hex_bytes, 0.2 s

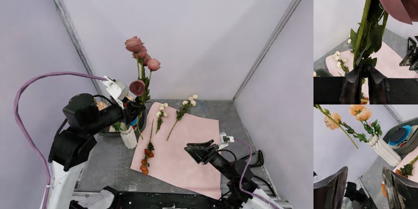R 133 584 240, -72 -22 66, 32 74 59, 59. L -64 380 309, 75 10 65, 65 -2 -76, 6. Camera 884, -2 77 64, 100 2 0

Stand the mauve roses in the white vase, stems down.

7FC8007FC80980A7FD46D800800800800800800FFF
